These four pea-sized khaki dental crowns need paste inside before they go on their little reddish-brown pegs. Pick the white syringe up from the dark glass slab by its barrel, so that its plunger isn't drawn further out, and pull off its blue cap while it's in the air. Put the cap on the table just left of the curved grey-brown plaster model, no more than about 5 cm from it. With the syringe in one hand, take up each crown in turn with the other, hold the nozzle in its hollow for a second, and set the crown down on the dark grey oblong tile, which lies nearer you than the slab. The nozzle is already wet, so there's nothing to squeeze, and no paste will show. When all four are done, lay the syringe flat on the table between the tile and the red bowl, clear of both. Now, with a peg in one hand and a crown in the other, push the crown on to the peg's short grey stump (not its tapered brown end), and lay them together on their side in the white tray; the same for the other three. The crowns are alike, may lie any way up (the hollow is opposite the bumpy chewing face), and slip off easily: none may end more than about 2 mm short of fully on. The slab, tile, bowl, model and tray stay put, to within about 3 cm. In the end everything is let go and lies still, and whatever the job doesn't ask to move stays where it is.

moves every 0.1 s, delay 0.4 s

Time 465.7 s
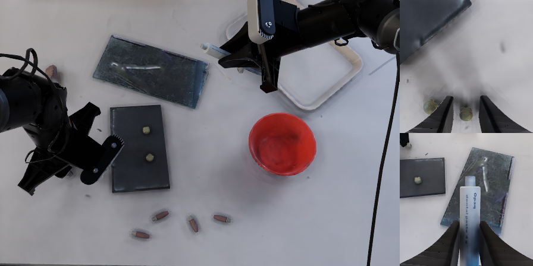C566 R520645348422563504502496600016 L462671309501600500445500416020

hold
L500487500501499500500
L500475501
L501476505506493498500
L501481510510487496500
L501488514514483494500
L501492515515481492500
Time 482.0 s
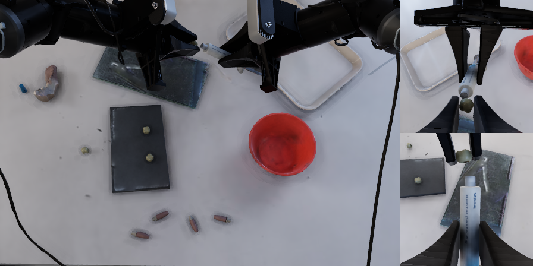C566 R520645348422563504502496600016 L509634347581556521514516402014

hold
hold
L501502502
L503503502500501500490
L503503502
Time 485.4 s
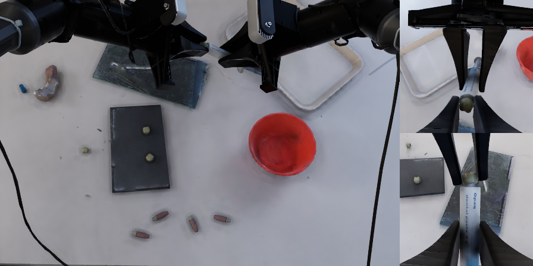C566 R520645348422563504502496600016 L512636349581555519512516402013

L493521472490504512490
L493522471491505514490
L490524469490505516490
L486527467490504519490
L482529466490504521490
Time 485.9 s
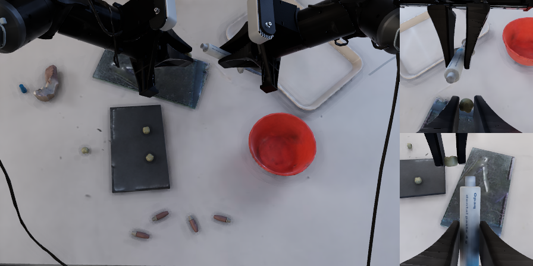C566 R520645348422563504502496600016 L507639343575565512507510401013

L478527469491503522490
L475526472492502523490
L473523476494500524490
L471521478496500525490
L469518482498499525490
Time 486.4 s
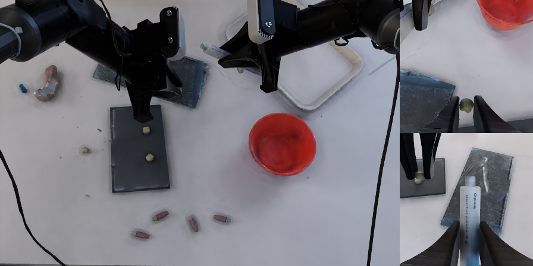C566 R520645348422563504502496600016 L503649333558582500501499400013

L467516486500499524490
L466512491502498524490
L467509494504497523490
L473509496504498519490
L479510497503499514490
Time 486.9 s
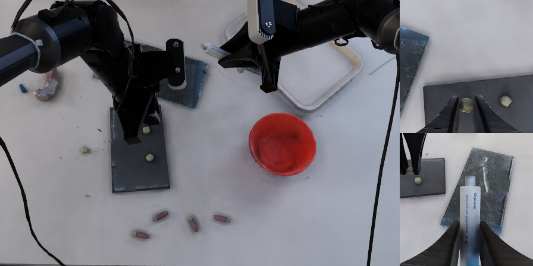C566 R520645348422563504502496600016 L494658327529596495503494400013

L486513496502500509490
L491516496500500505490
L494517496500500503490
L496516497
L497514497
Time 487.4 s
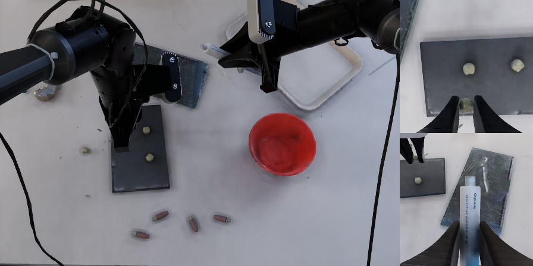C566 R520645348422563504502496600016 L484661326504600501506500400013

L498514497
L497514497
L497514497
L497511496
L497508496
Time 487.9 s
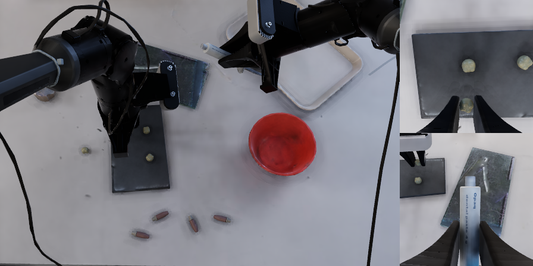C566 R520645348422563504502496600016 L483665326502600501507501400013

L497506496
L498505496
L497505496
L498504497
L499503499
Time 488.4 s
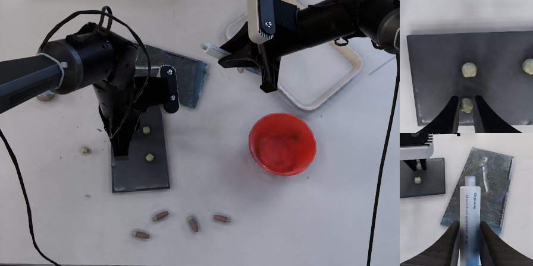C566 R520645348422563504502496600016 L483668326502600501507501400013

L499502499
L499502499
hold
L499502499
L499502499499500500514
L500502499499500500512
L499502499500500500509
L500499501
hold
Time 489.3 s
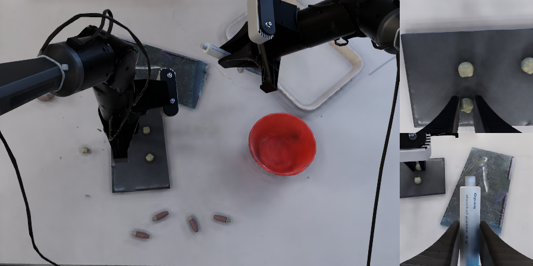C566 R520645348422563504502496600016 L483669325501600501507501400014

hold
L500486500
L500472500
L498470499501495496500
L498471500502489492500
L498480500503484489500
L497488499503480487500
L498492500505478485500
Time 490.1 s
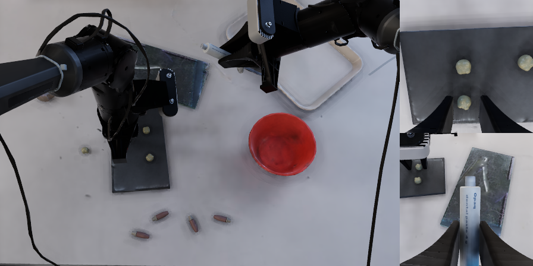C566 R520645348422563504502496600016 L482667324501600501507500400024

L499493502506477485500
L499492503506477485500
L499492504506477486500
L499491504507477486500
L498491504507477487500
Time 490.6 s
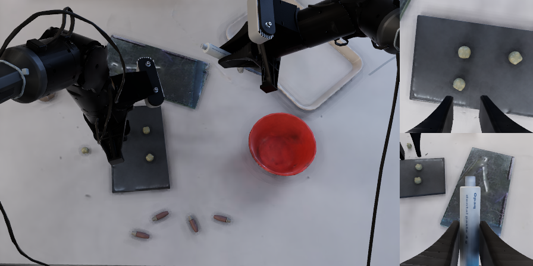C566 R520645348422563504502496600016 L480663322515599506530501405024

L498492504507476487500
L497492505508476487500
L497492505508476488500
L496491505508476489500
L496491505509476490500
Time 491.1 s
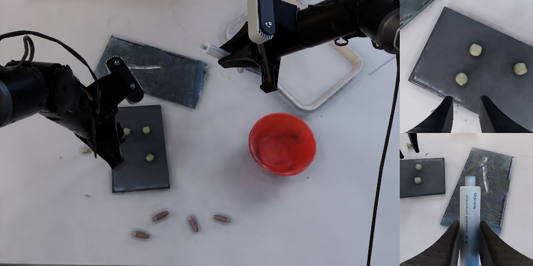C566 R520645348422563504502496600016 L478663321525595518554501416024

L496491504509476490500
L496492503510476490500
L496491503509475492500
L498492504508484492500
L497493504508485490500
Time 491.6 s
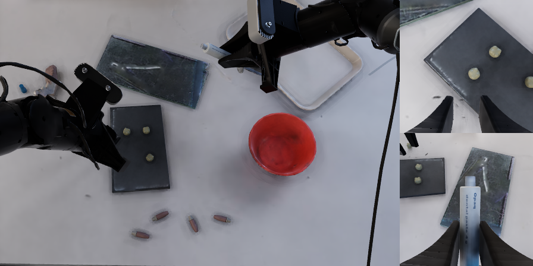C566 R520645348422563504502496600016 L474663320528589537580500440024

L497494503509484489500
L496494501511481487500
L496493501513479487500
L494493503514478490500
L492494503515478493500
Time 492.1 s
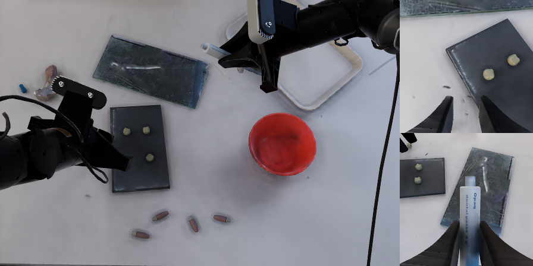C566 R520645348422563504502496600016 L472663319523584550592498460024

L490497502515478496500
L489498501514480499500
L491497502512485499500
L491497501512487501500
L491498500513488503500
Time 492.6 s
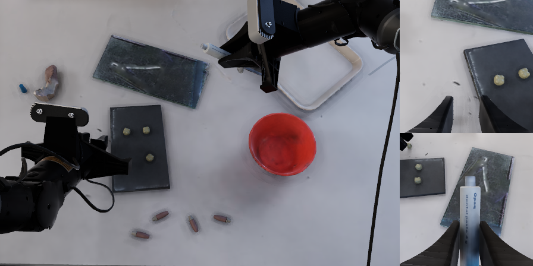C566 R520645348422563504502496600016 L469663317516571568598493484024

L492498500512490504500
L493498501512491504500
L494498501511492504500
L497497502508494502500
L501496503505496499500
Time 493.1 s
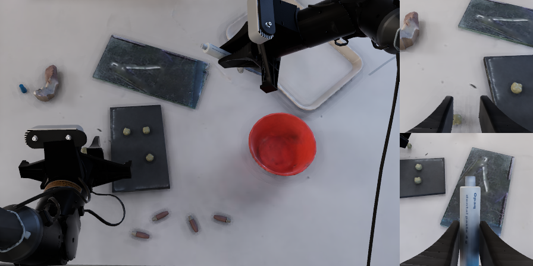C566 R520645348422563504502496600016 L465663316499557582600499502024

L503496503503497497500
L504497503502498497500
L504497503502498497500
L505497503501499497500
L504498502
